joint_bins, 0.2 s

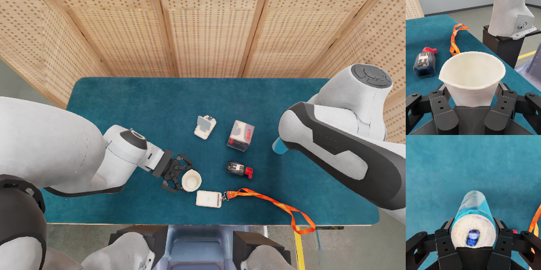R joints -1 -8 -4 -146 -1 139 41, 443 -292 176, 1 0 -100, -100 1 -1, 54. L joints -22 12 17 -154 -68 112 122, 271 50 81, -32 -81 -49, -92 38 -2, 63. Camera 196 -7 761, 36 4 -93, 9 -100 -1

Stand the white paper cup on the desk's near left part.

128 128 128 128 128 128 128 41 128 129 128 129 128 127 128 191
